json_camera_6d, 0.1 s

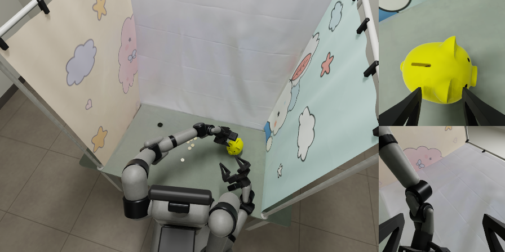R 183 165 1020, -58 -81 4, 65 -50 -57, 89. L 236 94 1277, 64 52 56, -46 85 -26, 44. Camera 1242, 1 -51 -86
{"right": {"position": [0.183, 0.165, 1.020], "rotation": [-0.487, 0.307, -0.818, 0.650, -0.497, -0.574], "gripper": 0.089}, "left": {"position": [0.236, 0.094, 1.277], "rotation": [0.609, 0.094, -0.788, -0.465, 0.847, -0.258], "gripper": 0.044}}

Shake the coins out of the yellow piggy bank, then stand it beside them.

{"right": {"position": [0.183, 0.165, 1.020], "rotation": [-0.487, 0.309, -0.817, 0.650, -0.497, -0.575], "gripper": 0.089}, "left": {"position": [0.237, 0.095, 1.278], "rotation": [0.609, 0.097, -0.787, -0.465, 0.848, -0.256], "gripper": 0.038}}
